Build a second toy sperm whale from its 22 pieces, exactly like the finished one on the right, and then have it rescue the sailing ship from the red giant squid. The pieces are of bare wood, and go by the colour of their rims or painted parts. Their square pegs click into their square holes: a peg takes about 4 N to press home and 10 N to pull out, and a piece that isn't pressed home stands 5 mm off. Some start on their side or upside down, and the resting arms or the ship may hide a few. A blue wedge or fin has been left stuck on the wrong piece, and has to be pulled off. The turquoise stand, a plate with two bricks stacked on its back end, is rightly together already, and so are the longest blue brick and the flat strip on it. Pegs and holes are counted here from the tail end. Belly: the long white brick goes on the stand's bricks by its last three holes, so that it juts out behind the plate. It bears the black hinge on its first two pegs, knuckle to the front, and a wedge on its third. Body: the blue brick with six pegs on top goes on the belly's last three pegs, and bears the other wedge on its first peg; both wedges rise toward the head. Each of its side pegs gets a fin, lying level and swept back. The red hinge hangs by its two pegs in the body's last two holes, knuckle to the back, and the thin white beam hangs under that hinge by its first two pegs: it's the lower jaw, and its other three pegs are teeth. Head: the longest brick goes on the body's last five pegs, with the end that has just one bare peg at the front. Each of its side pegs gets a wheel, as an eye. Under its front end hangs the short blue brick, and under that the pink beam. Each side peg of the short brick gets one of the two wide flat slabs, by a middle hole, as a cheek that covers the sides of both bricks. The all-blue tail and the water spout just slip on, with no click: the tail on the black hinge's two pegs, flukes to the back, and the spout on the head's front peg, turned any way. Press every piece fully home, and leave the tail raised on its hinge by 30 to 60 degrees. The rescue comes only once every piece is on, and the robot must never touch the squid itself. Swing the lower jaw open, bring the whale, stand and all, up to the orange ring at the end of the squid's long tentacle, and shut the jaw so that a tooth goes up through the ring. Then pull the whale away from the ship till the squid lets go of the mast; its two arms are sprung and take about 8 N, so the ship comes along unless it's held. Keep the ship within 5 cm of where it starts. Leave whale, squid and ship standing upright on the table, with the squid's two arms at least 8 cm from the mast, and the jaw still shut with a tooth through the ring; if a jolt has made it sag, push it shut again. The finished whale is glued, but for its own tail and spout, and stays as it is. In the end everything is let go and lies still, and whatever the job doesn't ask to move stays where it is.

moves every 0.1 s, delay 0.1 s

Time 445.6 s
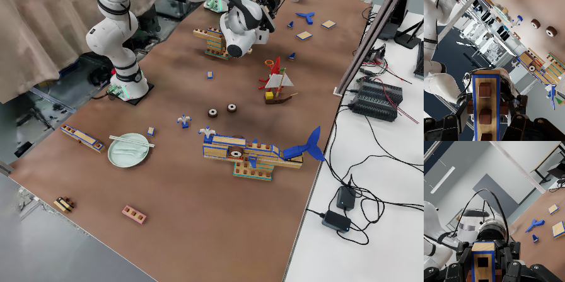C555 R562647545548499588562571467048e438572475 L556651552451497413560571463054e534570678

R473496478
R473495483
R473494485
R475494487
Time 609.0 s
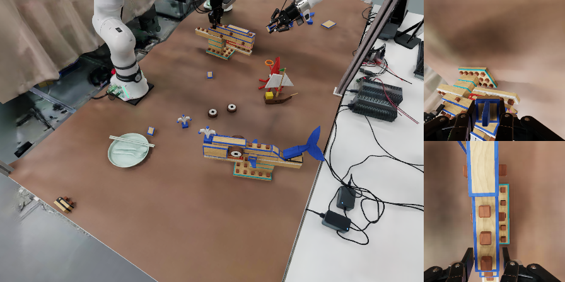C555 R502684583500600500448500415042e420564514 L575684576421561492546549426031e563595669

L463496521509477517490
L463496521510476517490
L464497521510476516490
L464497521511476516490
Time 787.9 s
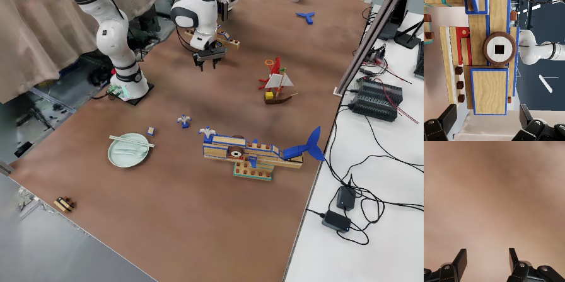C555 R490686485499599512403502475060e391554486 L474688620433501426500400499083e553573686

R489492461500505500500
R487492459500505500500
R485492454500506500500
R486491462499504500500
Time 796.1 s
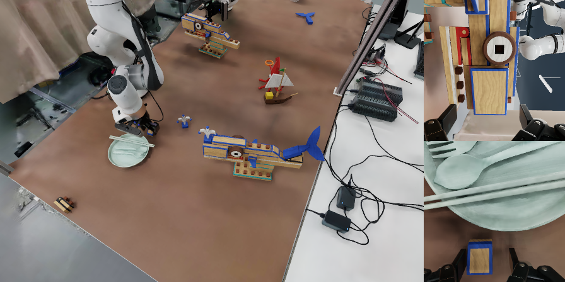C555 R421722419506598518407499537060e404559468 L474688620433501426500400499083e553573686

R507499496
R504500497
hold
hold
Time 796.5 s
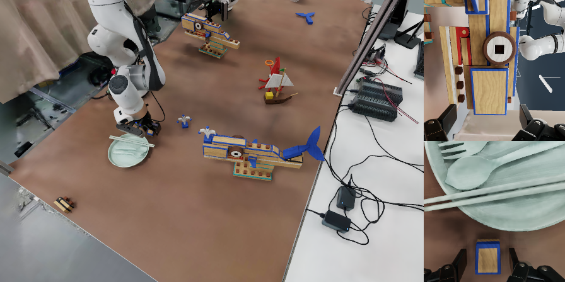C555 R423722418506598517407500537060e406559468 L474688620433501426500400499083e553573686

R498500501
hold
hold
R501499502
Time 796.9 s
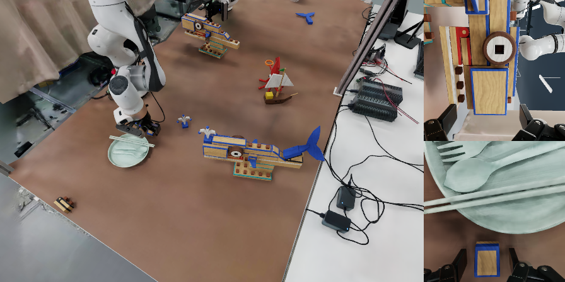C555 R422722418506598517407499537060e406559467 L474688620433501426500400499083e553573686

R501499502
R502499501
R502499501
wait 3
R501499500500501499460
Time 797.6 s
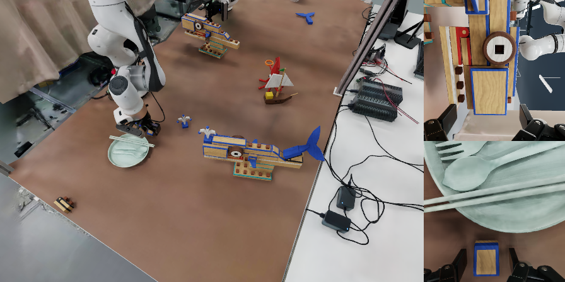C555 R422722418506598518407499537059e406559467 L474688620433501426500400499083e553573686

R501499500500501499460
R501499500500500499460
R501499500500500499460
R501499500500500499469
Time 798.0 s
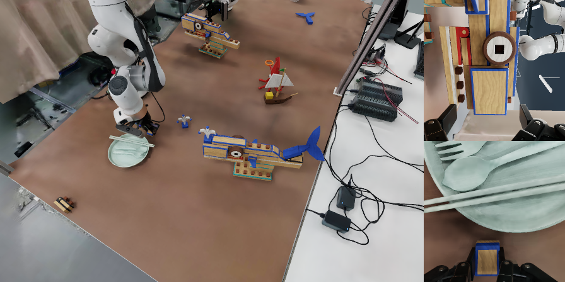C555 R422722418507598518407500538031e406559467 L474688620433501426500400499083e553573686

R500499500500500499469
R500499500500500500469
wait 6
R500487500
R500474500
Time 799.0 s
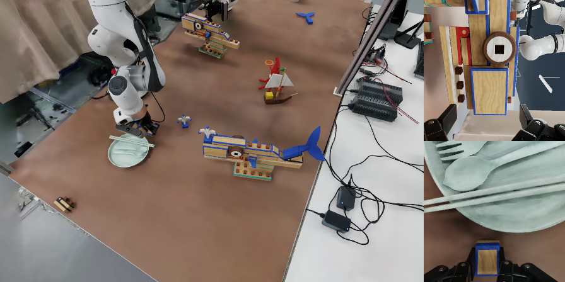C555 R422722418506598518407499537031e403558468 L474688620433501426500400499083e553573686

R503462501
R508455504500502495490
R510464507500503493490
R507477508500502494490
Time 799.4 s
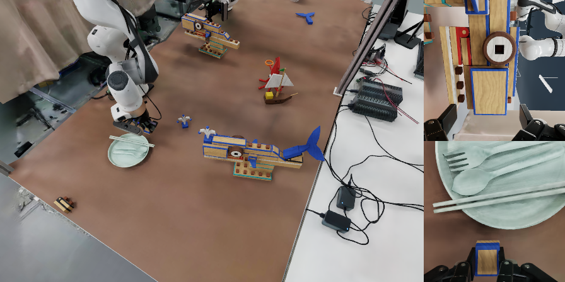C555 R421712416503598518407497536031e391556472 L474688620433501426500400499083e553573686

R504490509500502496490
R501499508
R500503507
R499503506
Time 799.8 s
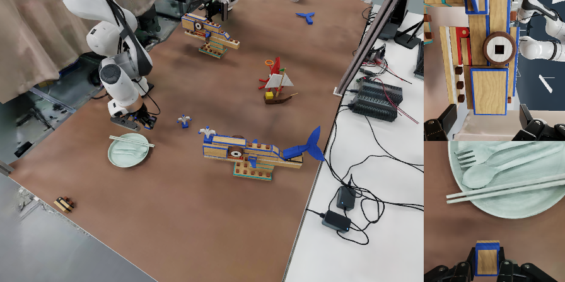C555 R422709417508598518407501538031e382556476 L474688620433501426500400499083e553573686

R499502504
R500501502
hold
hold
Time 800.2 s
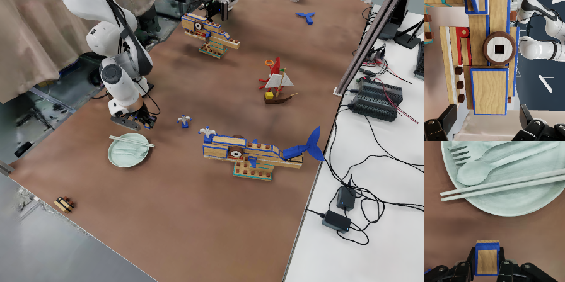C555 R422710419507598519407499538031e382556476 L474688620433501426500400499083e553573686

hold
hold
R512493494499497500490e501500500
R545474484498491499490e506500500
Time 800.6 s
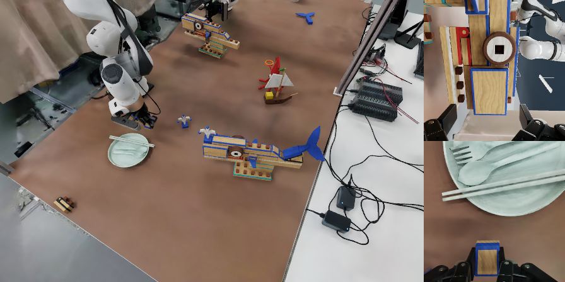C555 R423710418507598518407500537031e382556476 L474688620433501426500400499083e553573686

R594446478496482499490e511499500
R587450481498485499490e511499499
R620428495498480499490e516499498
R636415519499476498490e519499499
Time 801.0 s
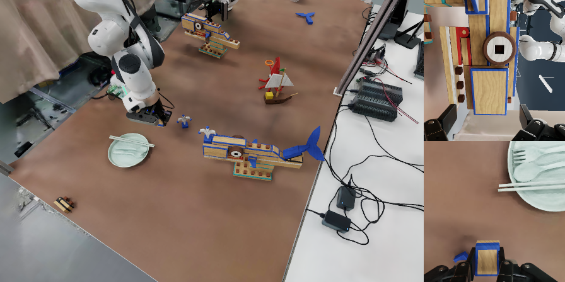C555 R451693414506599513402503519031e384555477 L474688620433501426500400499084e553573686

R607431521500481498490e516499500
R606428538501482498490e517499501
R577445538502486498490e514499500
R550464529503490499490e511500500
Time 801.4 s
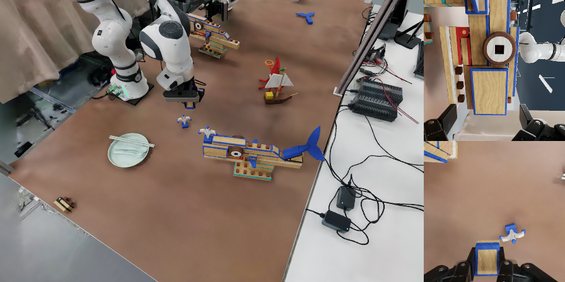C555 R479674422506599510400505502031e386555477 L474688620433501426500400499084e553573686

R528481519504495499490
R511493511505498500490
R505498508505499500490
R505499508505499500490
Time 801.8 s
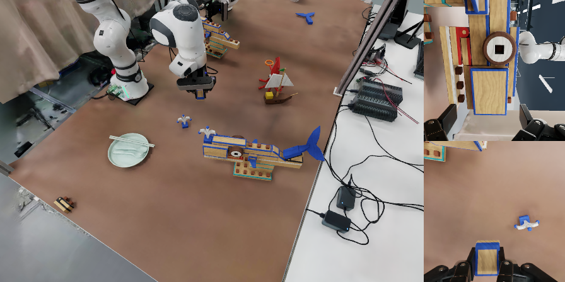C555 R484670425506599511400506499031e387555477 L474688620433501426500400499084e553573686

R506499508505499500490
R506499506504498500490
R505499503
R504501501
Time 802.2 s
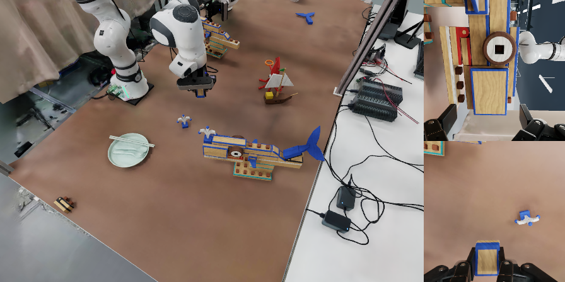C555 R485669427506599514400507499031e387555477 L474688620433501426500400499084e553573686

R503502499
R502504498
R501504497
R500504497
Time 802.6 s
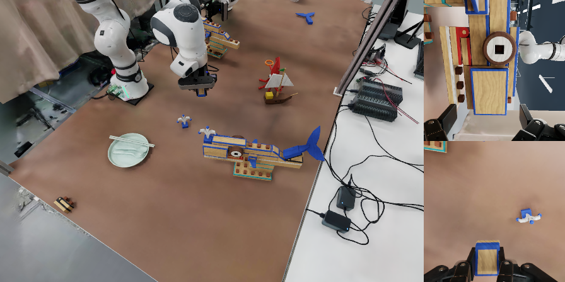C555 R485669427506599515400507498031e388555477 L474688620433501426500400499084e553573686

R500502498
hold
hold
hold
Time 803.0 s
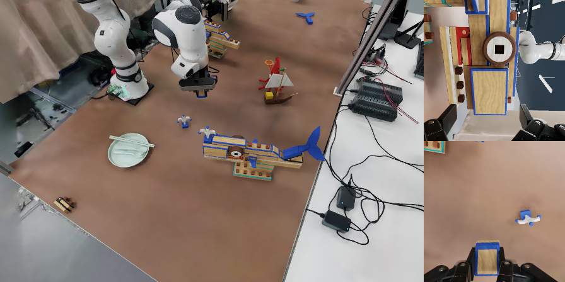C555 R485670427505599515400506497031e389555477 L474688620433501426500400499084e553573686

hold
R511498510499497500490e504500501
R541494537497489501490e520500505
R580491585495477502490e543501512
R572494578496480503490e542501512
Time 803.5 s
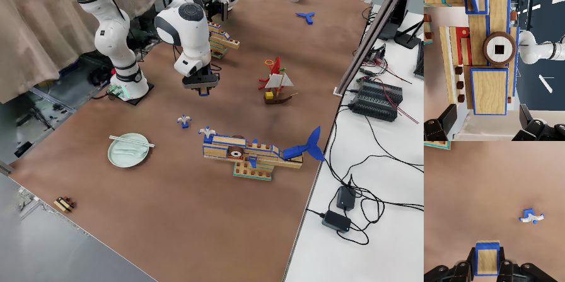C555 R497667439505599513401507485031e394555479 L474688620433501426500400499084e553573686

R590499626495471505490e561504522
R560504588496480505490e548504518
R567507646496470505490e558509531
R544506607497479504490e542508524
